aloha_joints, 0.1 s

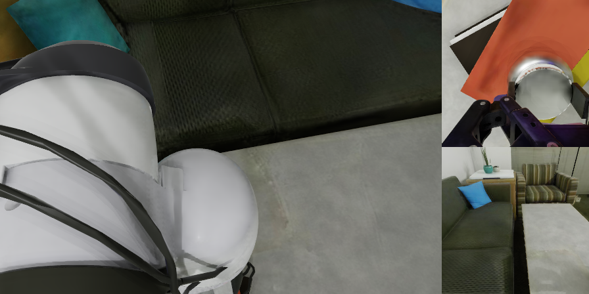R joints -26 56 12 -124 -107 172 65, 394 16 147, 2 2 -100, -37 93 1, 63. Camera 315 -312 1093, 21 52 -83, 92 -38 0
[-0.451, 0.980, 0.217, -2.169, -1.867, 3.004, 1.128, 0.71]

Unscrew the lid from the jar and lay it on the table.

[-0.423, 0.985, 0.183, -2.163, -1.859, 3.040, 0.813, 0.52]
